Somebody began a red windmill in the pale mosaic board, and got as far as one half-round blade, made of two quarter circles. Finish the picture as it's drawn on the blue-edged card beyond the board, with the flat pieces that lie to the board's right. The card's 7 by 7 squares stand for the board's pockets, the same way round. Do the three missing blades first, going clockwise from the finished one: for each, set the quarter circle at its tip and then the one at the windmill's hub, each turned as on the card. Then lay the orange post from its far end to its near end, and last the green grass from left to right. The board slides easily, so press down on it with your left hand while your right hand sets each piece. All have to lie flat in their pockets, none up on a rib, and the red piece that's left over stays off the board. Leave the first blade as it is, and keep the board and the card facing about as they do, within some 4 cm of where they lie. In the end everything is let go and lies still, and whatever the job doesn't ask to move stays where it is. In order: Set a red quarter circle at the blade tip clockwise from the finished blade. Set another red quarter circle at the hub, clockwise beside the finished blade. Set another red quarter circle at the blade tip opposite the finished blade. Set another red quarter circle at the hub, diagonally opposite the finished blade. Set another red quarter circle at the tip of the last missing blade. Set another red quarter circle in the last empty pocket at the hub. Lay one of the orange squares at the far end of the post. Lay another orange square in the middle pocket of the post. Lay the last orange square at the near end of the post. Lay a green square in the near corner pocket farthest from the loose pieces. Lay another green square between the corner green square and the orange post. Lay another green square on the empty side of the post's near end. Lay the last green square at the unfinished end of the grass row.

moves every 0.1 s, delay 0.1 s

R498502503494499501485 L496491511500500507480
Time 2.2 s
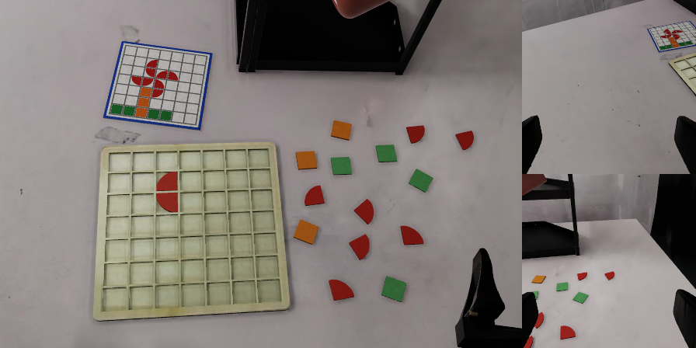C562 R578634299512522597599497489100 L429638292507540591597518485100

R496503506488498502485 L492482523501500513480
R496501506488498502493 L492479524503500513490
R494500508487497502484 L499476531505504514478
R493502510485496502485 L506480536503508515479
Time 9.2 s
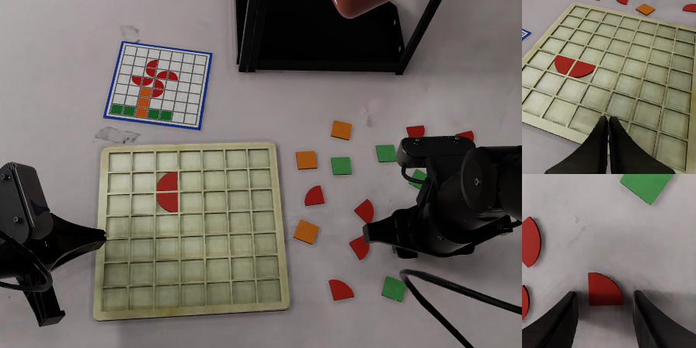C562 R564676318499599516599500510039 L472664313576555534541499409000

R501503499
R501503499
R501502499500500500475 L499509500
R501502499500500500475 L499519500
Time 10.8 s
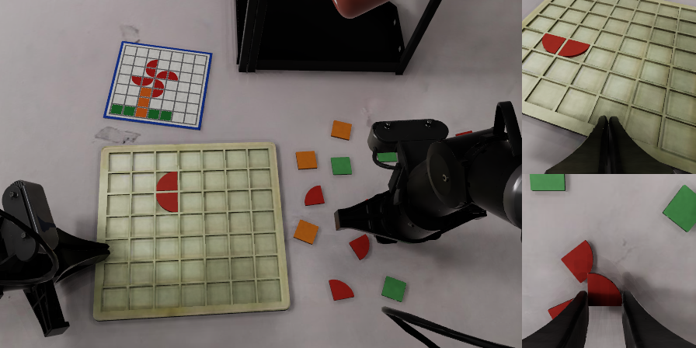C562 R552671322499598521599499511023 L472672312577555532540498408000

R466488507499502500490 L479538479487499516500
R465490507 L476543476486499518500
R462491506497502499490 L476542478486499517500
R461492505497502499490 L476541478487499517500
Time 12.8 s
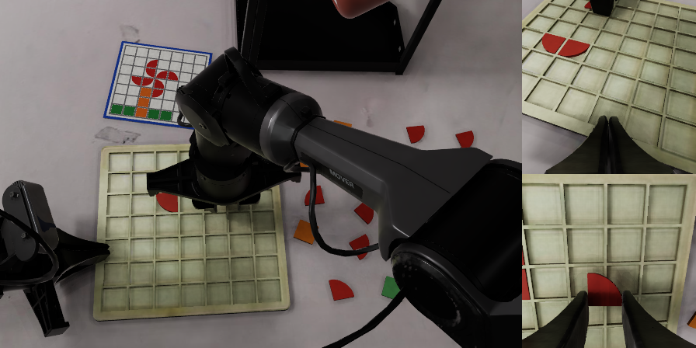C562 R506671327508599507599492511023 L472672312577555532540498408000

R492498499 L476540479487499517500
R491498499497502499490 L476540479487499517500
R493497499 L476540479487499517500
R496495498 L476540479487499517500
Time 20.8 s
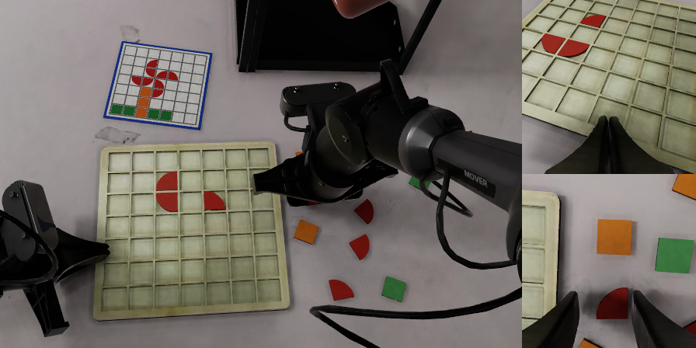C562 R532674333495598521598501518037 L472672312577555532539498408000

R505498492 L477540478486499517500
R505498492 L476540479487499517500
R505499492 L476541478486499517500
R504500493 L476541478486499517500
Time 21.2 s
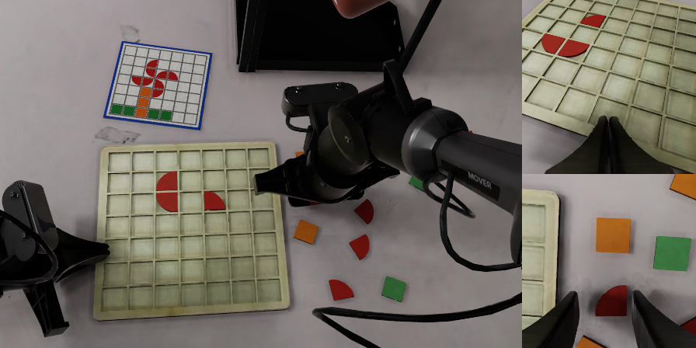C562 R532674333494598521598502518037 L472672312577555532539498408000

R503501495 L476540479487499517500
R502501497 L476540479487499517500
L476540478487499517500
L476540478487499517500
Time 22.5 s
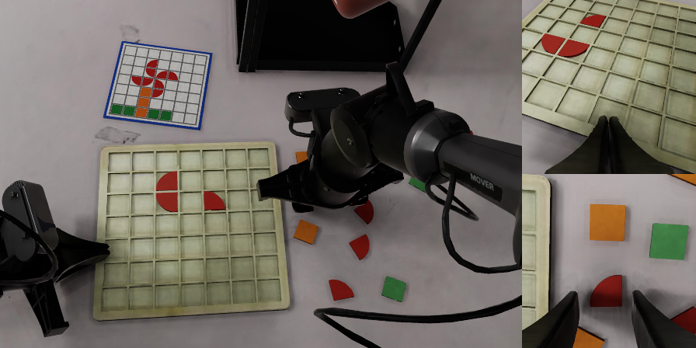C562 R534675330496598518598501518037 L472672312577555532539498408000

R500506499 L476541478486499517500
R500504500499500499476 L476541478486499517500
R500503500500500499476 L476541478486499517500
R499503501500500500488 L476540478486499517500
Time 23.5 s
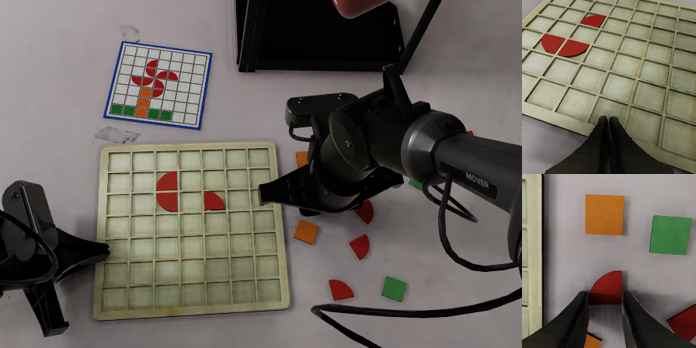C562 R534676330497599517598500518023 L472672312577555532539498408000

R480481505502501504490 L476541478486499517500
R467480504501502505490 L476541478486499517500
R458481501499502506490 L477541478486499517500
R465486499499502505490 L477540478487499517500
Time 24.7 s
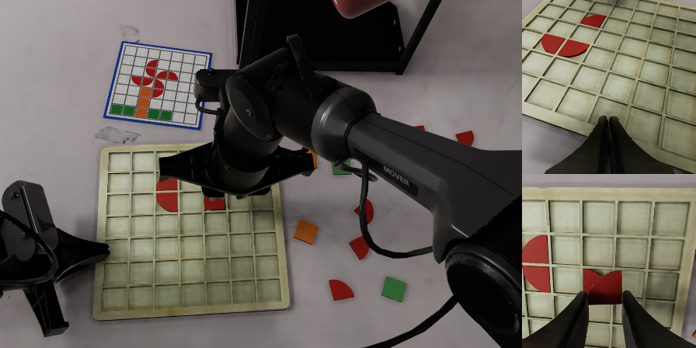C562 R503667328488599510599511512023 L472672312577555532539498408000

R475507495494502501490 L476540478487499517500
R481505496495502501490 L476540478487499517500
R485506496496501500490 L476541478486499517500
R487507496496501500490 L476541478486499517500
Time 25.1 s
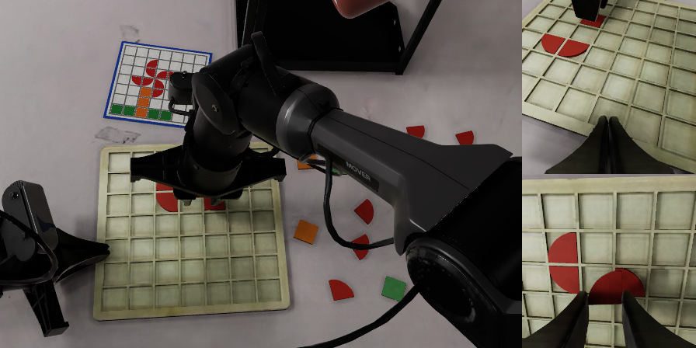C562 R497669327488599505599511510023 L472672312577555532539498408000

R487508496496501500490 L476540478486499517500
R489506496 L477540479487499517500
R492507497498501499490 L477541478486499517500
R495508497 L476541478486499517500
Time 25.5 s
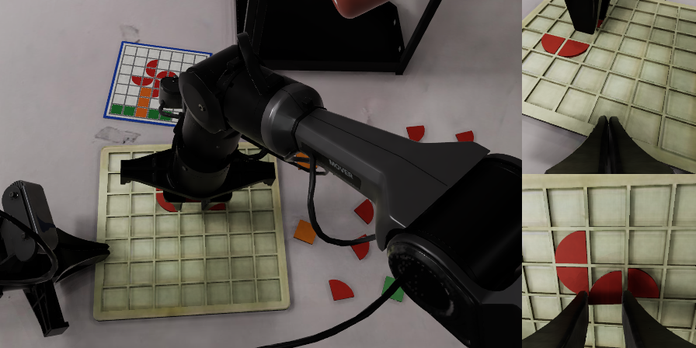C562 R495671326489599502599511508023 L472672312577555532539498408000

R497509497498500499490 L476540479487499517500
R498509498 L476540479487499517500
R498507498 L476540478487499517500
R497505499 L476540478487499517500
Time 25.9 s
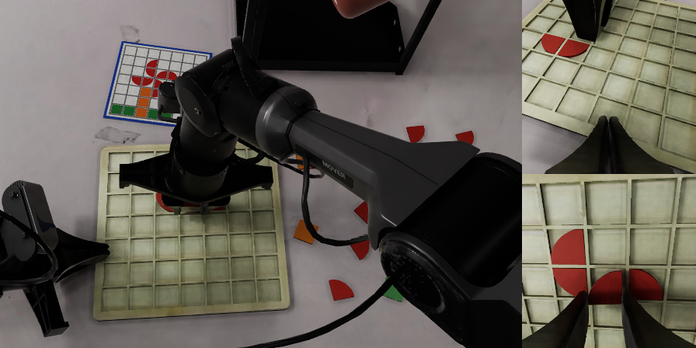C562 R495673326490599501599510508023 L472672312577555532539498408000

R497503499 L476540478486499517500
R497503499 L477541478486499517500
R497503499 L477541478486499517500
R497503499 L476541478486499517500
R497502499 L476540479487499517500
R497501500 L476540479487499517500
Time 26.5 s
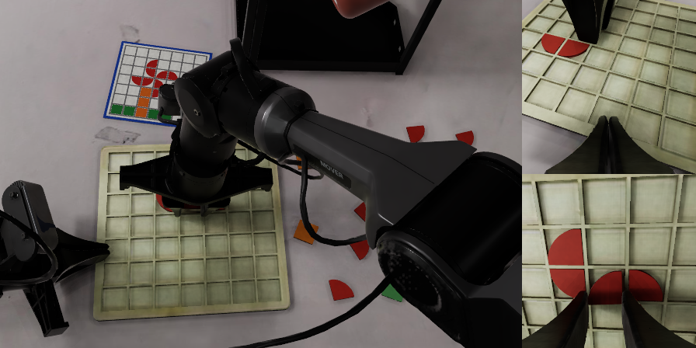C562 R495673325490600500599510508023 L472672312577555532539498408000

R497500500 L476540479487499517500
R498500500 L476540478486499517500
L477541478486499517500
L477541478486499517500
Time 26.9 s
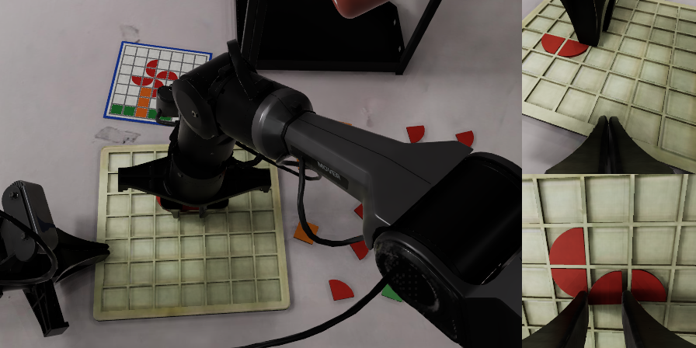C562 R495674325490600500599510508023 L472672312577555532539498408000

L476541478486499517500
L476540479487499517500
R500501501 L476540479487499517500
R500503502 L476540479487499517500
R504503503 L476540478487499517500
R507504503499500498490 L477540478486499517500
R507504503 L477541478486499517500
R509504505500500498490 L476541478486499517500
R510504507 L476541479486499517500
R511504507501500498490 L476540479487499517500
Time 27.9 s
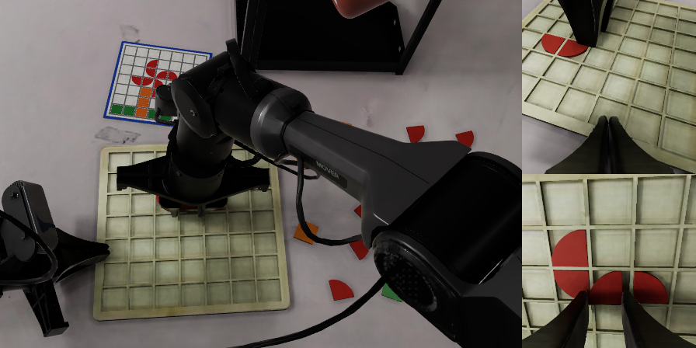C562 R495674326490599500599510508023 L472672312577555532539498408000

R512503510502500498490 L476540478487499517500
R513503512503500498490 L477540478487499517500
R513503511502500498490 L477540478486499517500
R513503511502500498490 L476541478486499517500
R513503511502501498490 L476541479486499517500
R513503511502501498490 L476541479486499517500
R513503511502501498490 L476540479487499517500
R513503511502501498490 L477540478487499517500
R512503510502501498490 L477540478487499517500
R512503510 L476541478486499517500
R511503510 L476541478486499517500
R507503501499500499490 L476541478486499518500
R504503495498500499490 L476541478486499518500
R502503490496500499490 L476541478486499517500
R501503490496500499490 L476541478486499517500
R506504492497500498490 L476541478486499518500
R509504494497500498490 L476541478486499518500
R510504494497500498490 L476541478486499517500
R512505495497500497490 L476541478486499517500
R514506496497500496490 L476541478486499518500
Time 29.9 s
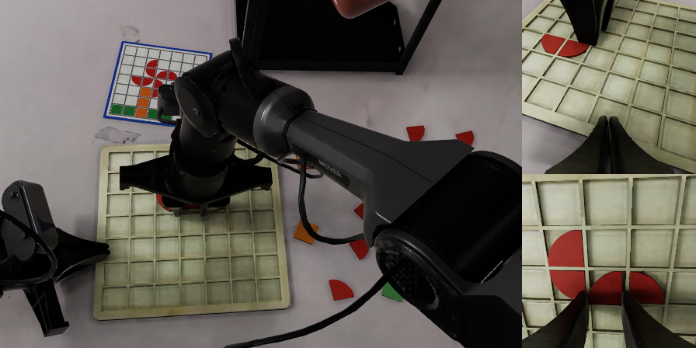C562 R495674326490599500599510508023 L472672312577555532539498408000

R514506496497500496490 L476541478486499518500
R515506498498500496490 L476541478486499517500
R516506500499500496490 L476541478486499517500
R515506500499500496490 L476541478486499518500
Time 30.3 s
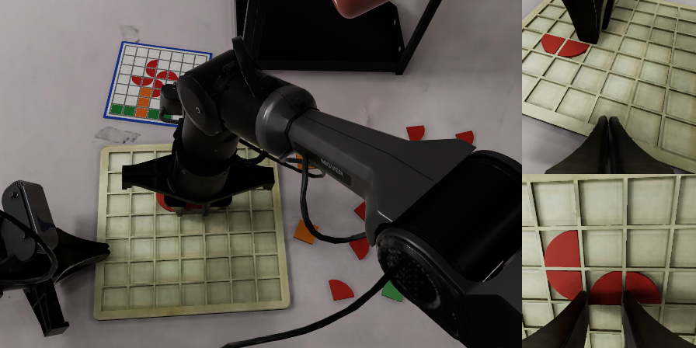C562 R496674326490600499599510508023 L472672312577555532539498408000

R514506499499500496490 L476541478486499518500
R514506499499500496490 L476541478486499517500
R514506499499500496490 L476541478486499517500
R514506499499500496490 L476541478486499518500
R515506499498500496490 L476541478486499518500
R514506499498500496490 L476541478486499517500
R514506499499500496490 L476541478486499517500
R506502499499500498516 L476541478486499518500
R498499498500500500516 L476541478486499518500
R499498498499500500510 L476541478486499517500
R499499496 L476541478486499517500
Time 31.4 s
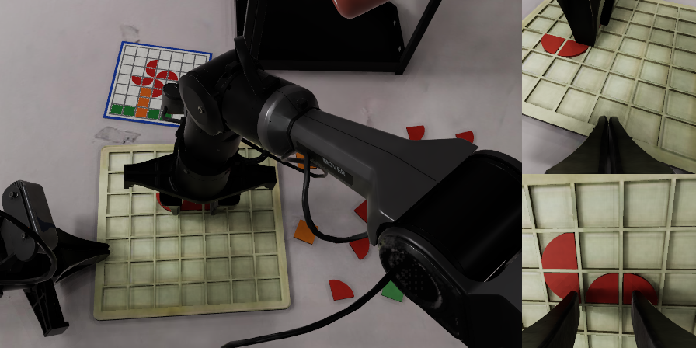C562 R496674326490600500599510508037 L472672312577555532539498408000

R500494497 L476541478486499518500
R501489498 L476541478486499518500
R508486496500496499500 L476541478486499517500
R514483496501493499500 L476541478486499517500
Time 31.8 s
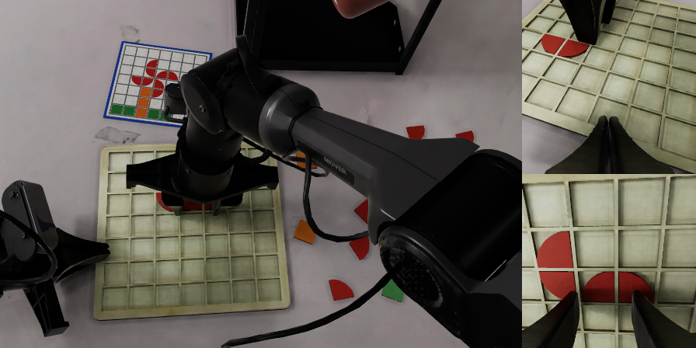C562 R498673326492600498599508508037 L472672312577555532539498408000

R525482495502489499500 L476541478486499518500
R534484494502487498500 L476541478486499518500
R526488495501490499500 L476541478486499517500
R526491495501491499500 L476541478486499517500
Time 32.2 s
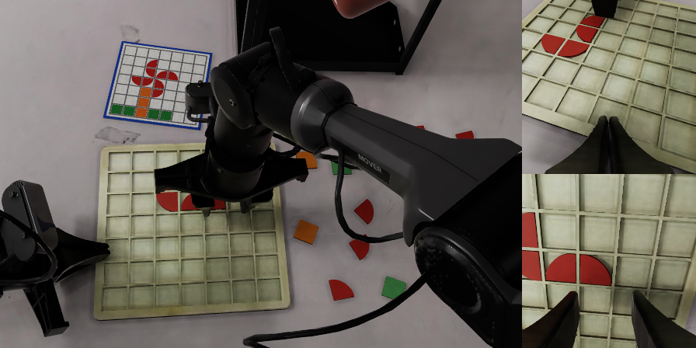C562 R508670325494600498598506519037 L472672312577555532539498408000

R530492494501491499500 L476541478486499518500
R529493494501491499500 L476541478486499518500
R532494495501490499500 L476541478486499517500
R534495495502490499500 L476541478486499517500
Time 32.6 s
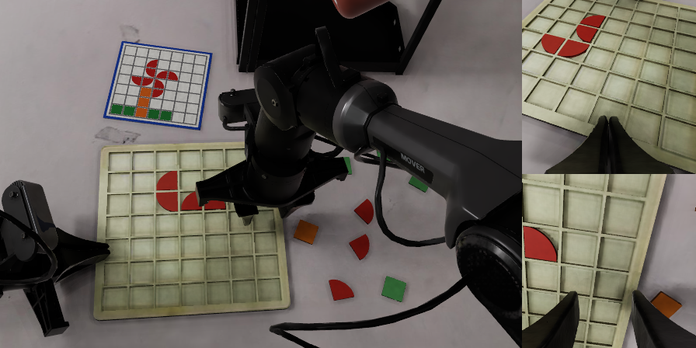C562 R520669322498600495596503527037 L472672312577555532539498408000

R531496496502490499500 L476541478486499518500
R532498496501490499500 L476541478486499518500
R532500496501490498500 L476541478486499517500
R531500496500490498500 L476541478486499517500
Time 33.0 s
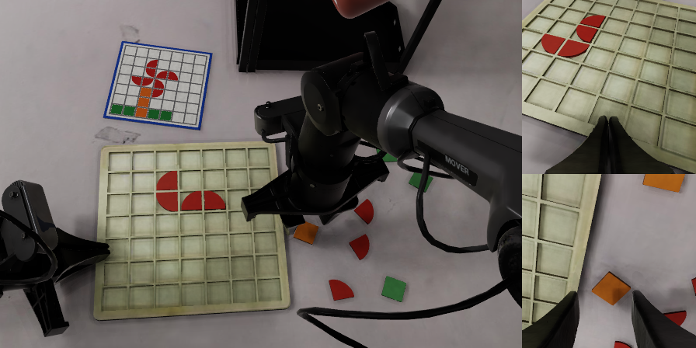C562 R533670320501600493593501536037 L472672312577555532539498408000

R526501497500491498500 L476541478486499518500
R520501497499492499500 L476541478486499518500
R516501497499493499500 L476541478486499517500
R512500498500494500500 L476541478486499517500
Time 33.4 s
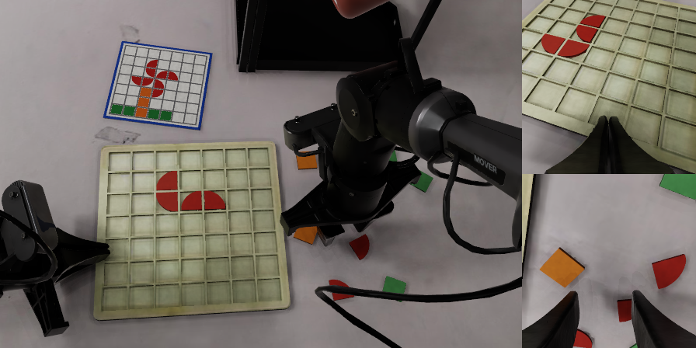C562 R542672318505599490590500544037 L472672312577555532539498408000

R508499499500495500500 L476541478486499518500
R505499500500496500500 L476541478486499518500
R504499500500496500500 L476541478486499518500
R504501499500497500500 L476541478486499517500
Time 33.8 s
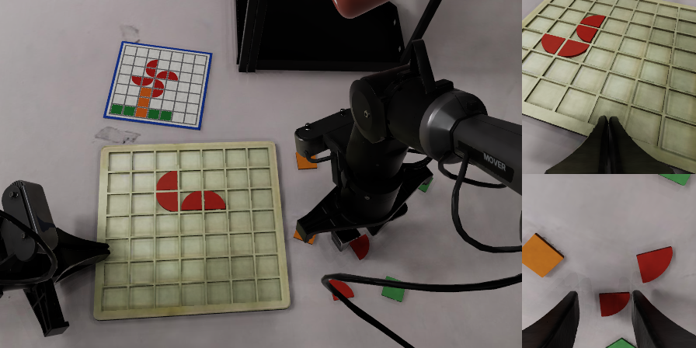C562 R545672318506599489588500547037 L472672312577555532539498408000

R504502498500497500500 L476541478486499517500
R504503498499497500500 L476541478486499518500
R502502500 L476541478486499518500
L476541478486499517500
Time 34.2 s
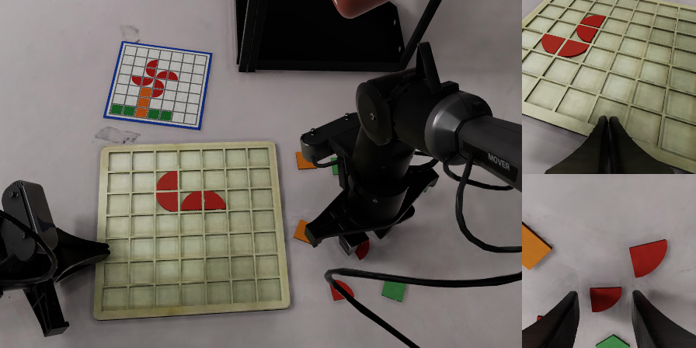C562 R548673317507599487587500549037 L472672312577555532539498408000

R498501501 L476541478486499517500
R497501501 L476541478486499518500
R497500501 L476541478486499518500
R497500501 L476541478486499517500
R497500501 L476541478486499517500
R497500500 L476541478486499518500
R497500500 L476541478486499518500
R498500500 L476541478486499517500
L476541478486499518500
R499502499 L476541478486499518500
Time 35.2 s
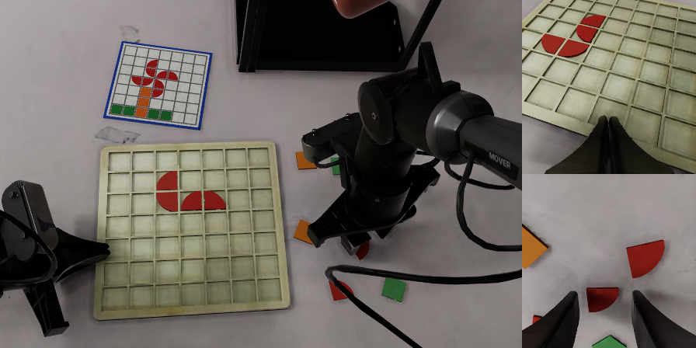C562 R548673317507599487587500550037 L472672312577555532539498408000

R500504498499500499500 L476541478486499517500
R500506497 L476541478486499518500
R501507496497500499500 L476541478486499518500
R502510495497501498500 L476541478486499518500
R503513495496501498500 L476541478486499518500
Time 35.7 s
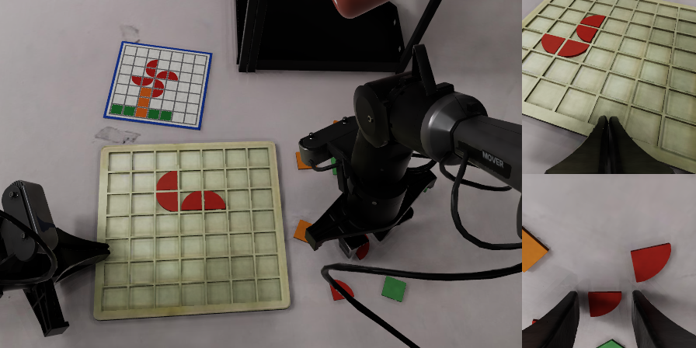C562 R548675316508599485587501550037 L472672312577555532539498408000

R502507497 L476541478486499517500
R502504497 L476541478486499518500
R502504497498501499477 L476541478486499518500
R501504498499501499477 L476541478486499518500
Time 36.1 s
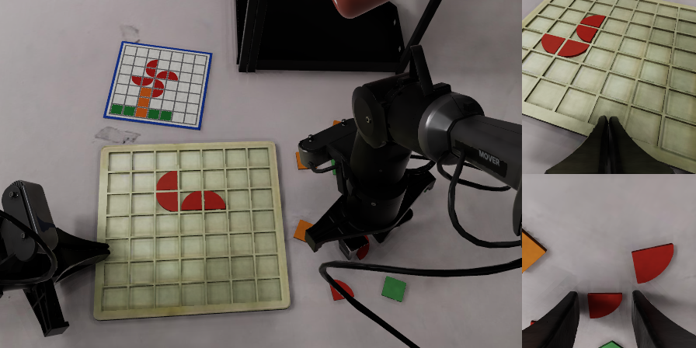C562 R548675317509599485586500551027 L472672312577555532539498408000

R500504498499501500488 L476541478486499518500
R500504497499501500492 L476541478486499518500
R500503497499501500492 L476541478486499518500
R500502497499501500492 L476541478486499518500
R499497500501501501490 L476541478486499518500
R498492502503501501490 L476541478486499518500
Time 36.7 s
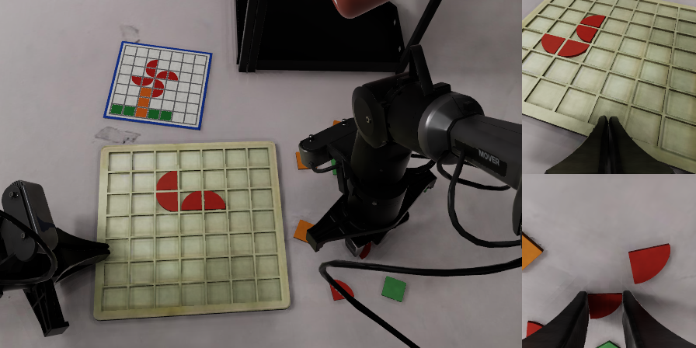C562 R548675317509599485586500551023 L472672312577555532539498408000

R489487504506504502490 L476541478486499517500
R479482506509508502490 L476541478486499518500
R468481505509511502490 L476541478486499518500
R461482504508512502490 L476541478486499517500
